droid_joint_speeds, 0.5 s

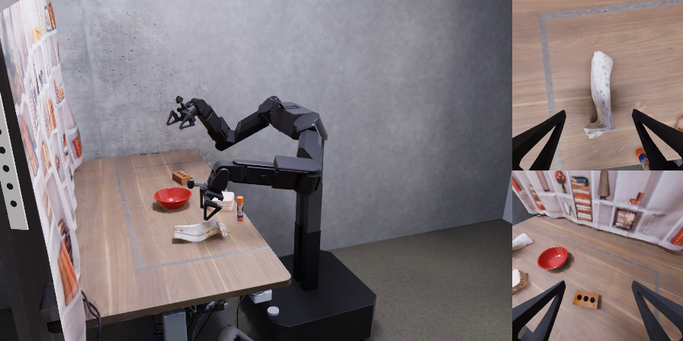R joints -46 39 13 -110 -56 -7 77, 623 -247 280, 80 38 -47, 43 -90 0, 99. L joints 63 -57 -55 77 73 7 -74, 660 422 114, 40 -6 -91, -14 -99 1, 99. Torso joints 80. Base. Camera 1033 1904 829, -34 -88 -34, -93 36 0

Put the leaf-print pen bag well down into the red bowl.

[0.00, 0.00, 0.00, 0.00, 0.00, 0.00, 0.00, 0.01, -0.06, 0.12, -0.05, -0.16, -0.05, 0.01, 0.17, 0.01, 0.000, 0.000, 0.000, 0.000]
